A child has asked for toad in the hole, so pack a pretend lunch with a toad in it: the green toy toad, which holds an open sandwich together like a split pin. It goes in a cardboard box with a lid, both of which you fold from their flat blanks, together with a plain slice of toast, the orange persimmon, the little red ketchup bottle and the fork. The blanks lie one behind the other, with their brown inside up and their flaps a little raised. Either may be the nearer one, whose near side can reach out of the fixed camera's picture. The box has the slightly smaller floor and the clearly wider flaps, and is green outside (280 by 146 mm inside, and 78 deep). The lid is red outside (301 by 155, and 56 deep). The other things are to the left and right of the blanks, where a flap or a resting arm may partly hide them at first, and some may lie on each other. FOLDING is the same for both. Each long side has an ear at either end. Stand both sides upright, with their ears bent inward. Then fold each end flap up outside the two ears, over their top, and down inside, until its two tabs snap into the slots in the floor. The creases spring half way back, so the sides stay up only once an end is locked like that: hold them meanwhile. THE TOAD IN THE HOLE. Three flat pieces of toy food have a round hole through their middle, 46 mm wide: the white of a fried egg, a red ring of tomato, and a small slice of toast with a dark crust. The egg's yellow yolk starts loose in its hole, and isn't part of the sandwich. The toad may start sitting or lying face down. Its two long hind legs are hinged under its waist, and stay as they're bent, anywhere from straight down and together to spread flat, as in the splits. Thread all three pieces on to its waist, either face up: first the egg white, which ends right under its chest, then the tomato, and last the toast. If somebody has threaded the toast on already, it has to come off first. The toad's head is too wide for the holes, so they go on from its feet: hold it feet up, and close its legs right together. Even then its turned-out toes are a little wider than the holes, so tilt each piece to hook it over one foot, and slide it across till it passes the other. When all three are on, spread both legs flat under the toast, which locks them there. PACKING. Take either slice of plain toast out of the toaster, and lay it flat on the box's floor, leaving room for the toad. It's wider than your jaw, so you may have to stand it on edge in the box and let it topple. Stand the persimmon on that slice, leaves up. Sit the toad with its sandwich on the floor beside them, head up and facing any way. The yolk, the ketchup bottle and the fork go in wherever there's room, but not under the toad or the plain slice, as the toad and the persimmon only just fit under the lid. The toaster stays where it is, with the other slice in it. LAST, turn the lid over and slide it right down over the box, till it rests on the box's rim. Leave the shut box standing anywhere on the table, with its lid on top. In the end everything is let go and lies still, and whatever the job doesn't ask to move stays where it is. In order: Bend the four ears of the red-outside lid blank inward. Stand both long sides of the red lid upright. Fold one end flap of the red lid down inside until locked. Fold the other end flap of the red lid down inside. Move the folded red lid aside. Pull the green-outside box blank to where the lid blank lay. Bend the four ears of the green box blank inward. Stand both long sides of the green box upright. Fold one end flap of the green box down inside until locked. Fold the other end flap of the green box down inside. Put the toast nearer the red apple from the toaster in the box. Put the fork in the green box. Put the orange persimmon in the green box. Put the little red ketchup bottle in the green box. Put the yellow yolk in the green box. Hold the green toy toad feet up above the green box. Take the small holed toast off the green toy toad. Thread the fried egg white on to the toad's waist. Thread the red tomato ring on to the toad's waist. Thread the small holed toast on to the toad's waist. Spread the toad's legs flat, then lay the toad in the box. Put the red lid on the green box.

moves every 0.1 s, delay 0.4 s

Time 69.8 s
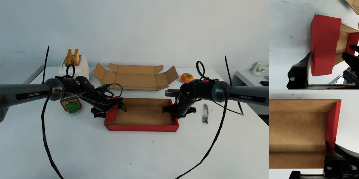C543 R551622328503599514600497499008 L481613329554582517583444505099

L498504499501502489479
R500501498 L497506499501503490469
R500501498 L498505498501503489479
R499501498 L502505498500503503488
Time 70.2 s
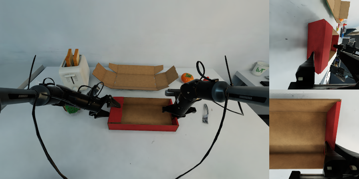C543 R551622329503599515600498499008 L477611330575563521563423505064

R499501498 L506502498499504517500
R500501498 L507503498499504528500
R500501498 L507502499499504533500
R500501498 L505505499500503534500
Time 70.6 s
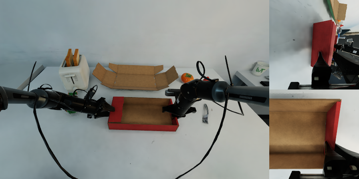C543 R551622329503599515600498499008 L475614330579558521559419504038

R500501498 L503506499500502535500
R500501498 L502508500501502535500
R500501498 L500509500501501536500
L499512501509499530493
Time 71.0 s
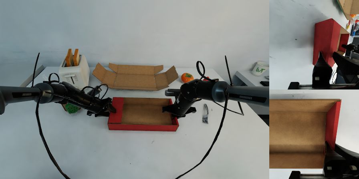C543 R551622329503599515600498499008 L476615329555582516582444504037

L497516501517498524493
L497518501523498520494
L499518501527498517500
L498511503522499511489
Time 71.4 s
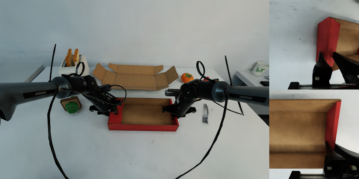C543 R551622329503599515600497500008 L477617329521596517598478502034

L497504504517501505490
L497500504513502501486
L498498503511502499490
L499498503508502499484
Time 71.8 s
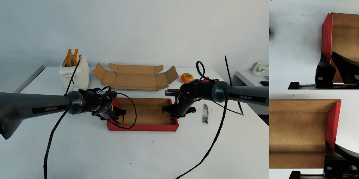C543 R551622329502599515600498500008 L475623327499591540600500503024

L501498503504502499487
L503498503502501499492
L504498502501501499492
L503498502501500499492
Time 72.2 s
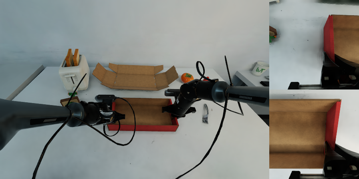C543 R550622329502599515600498500008 L474624328498586551600501502008

L503495502
L504493502
L504493503
L504493503
L504494503
L504495503
L503495503
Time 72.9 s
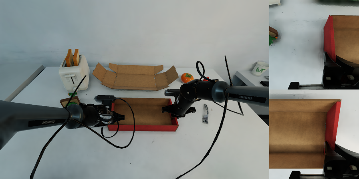C543 R550622329502599515600498500008 L474624328498586551600502501008

L503495503
L503495503
L503494503
L504495503
L503495503
L503495503
L503495503
L503495503
R500500500499500500528 L502497502
R500500500499500500528 L500500500500500500492
R499484500500500500520
R498466502
R498465505
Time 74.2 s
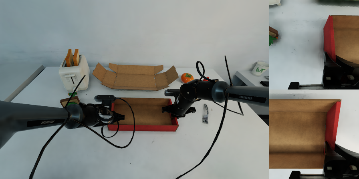C543 R550622329502599515600498500015 L474623328498586551600502501008

R497457507503499502500
R497453507503499502500
R497460506503499502500
R501464504504499502500
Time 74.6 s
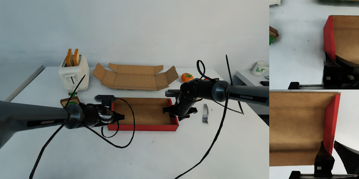C543 R552618327504599511600496499034 L474623328498586551600501501008

R506468502504500502500
R520473500504500502500 L501497500500500499492
R532478498503500501500 L501495500500500498492
R532484498503500501500 L501495501
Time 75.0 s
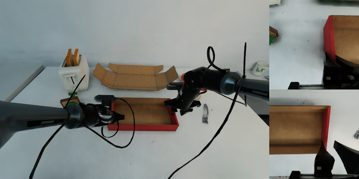C543 R551609327504599511600496500034 L474623328498586551600501501008

R535487495 L501494501500500497492
R538488495503499501500 L502493501501499497492
R534488496503499501500 L502493502501499496492
R524489497504499501500 L502480503502499497492
